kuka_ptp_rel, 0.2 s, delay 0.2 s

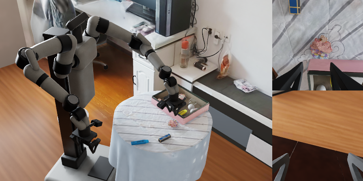R joints -75 102 -90 -109 3 8 -58, 247 -453 179, -1 0 -100, 98 -22 -1, 89. L joints -63 15 -67 -64 -18 7 -70, 549 33 114, 6 -5 -100, -84 53 -7, 43. Camera 846 -1387 1249, -29 77 -56, 94 35 0

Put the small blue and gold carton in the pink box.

L: PTP_REL {A1 1.09, A2 -3.17, A3 -0.20, A4 0.56, A5 -1.15, A6 2.03, A7 1.00}
L: GRIP(43.3)
